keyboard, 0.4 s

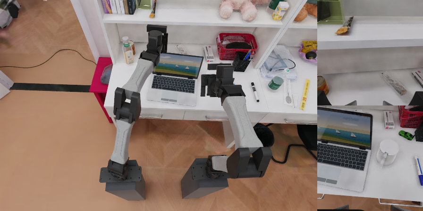R 254 739 515, -1 70 72, 100 -1 3, 73. L 7 695 803, 16 25 95, 99 -2 -16, 46. Camera 959, 0 86 51, 100 0 0

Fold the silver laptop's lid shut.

L> d2 f6 w10
